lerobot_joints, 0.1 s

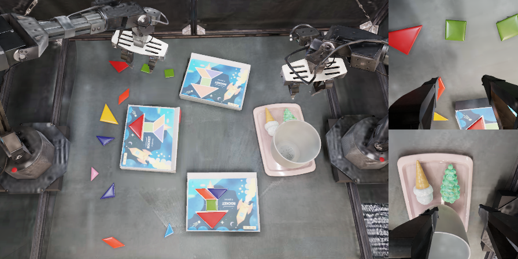R joints -34 -21 40 0 71 50, 127 -281 143, -2 -2 -100, 9 -100 2, 45. L joints 41 19 8 3 67 -36, 262 164 74, -2 8 -100, -28 -96 -7, 51. Camera -279 25 918, 37 -1 -93, -3 -100 0
{"right_j1.pos": -34.3, "right_j2.pos": -20.9, "right_j3.pos": 40.3, "right_j4.pos": 0.4, "right_j5.pos": 70.8, "right_j6.pos": 49.8, "right_grip.pos": 73, "left_j1.pos": 40.7, "left_j2.pos": 19.2, "left_j3.pos": 7.6, "left_j4.pos": 2.7, "left_j5.pos": 66.5, "left_j6.pos": -35.6, "left_grip.pos": 83}

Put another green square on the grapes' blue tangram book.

{"right_j1.pos": -34.3, "right_j2.pos": -20.9, "right_j3.pos": 40.3, "right_j4.pos": 0.4, "right_j5.pos": 70.8, "right_j6.pos": 49.8, "right_grip.pos": 73, "left_j1.pos": 43.6, "left_j2.pos": 21.1, "left_j3.pos": 4.5, "left_j4.pos": 1.9, "left_j5.pos": 65.5, "left_j6.pos": -30.6, "left_grip.pos": 84}
